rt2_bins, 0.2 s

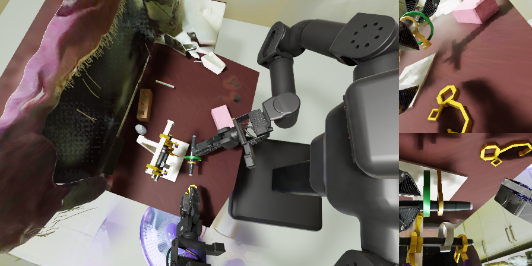R 384 3 118, 78 43 -46, 49 4 87, 14. L 379 152 84, 16 -80 -57, 44 58 -69, 47. Camera 348 126 859, 4 -25 -97, -99 -17 0

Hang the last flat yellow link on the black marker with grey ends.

0 128 128 128 128 128 128 255 127 129 124 158 90 95 142
